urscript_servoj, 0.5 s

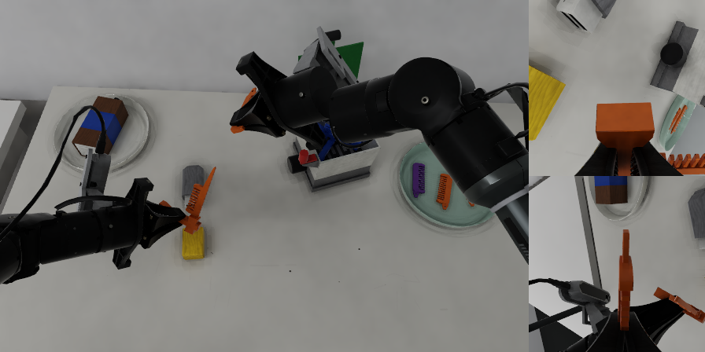R joints 27 117 -117 41 61 32, 412 84 271, 16 76 -63, -15 -62 -77, 4. L joints 1 93 -40 -86 42 22, 344 189 107, 48 -65 -59, 54 -31 78, 11. Camera 89 31 688, 50 4 -86, 7 -100 0
servoj([0.4779, 2.0449, -2.0403, 0.7191, 1.0652, 0.5502]) # right
rq_move(244) # right
servoj([0.0252, 1.6181, -0.6916, -1.5015, 0.7406, 0.3895]) # left
rq_move(224) # left

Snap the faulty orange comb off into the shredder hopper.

servoj([0.3571, 2.1806, -2.1893, 0.3802, 1.0402, 0.9956]) # right
rq_move(255) # right
servoj([0.0159, 1.6019, -0.6570, -1.5276, 0.7086, 0.4770]) # left
rq_move(255) # left
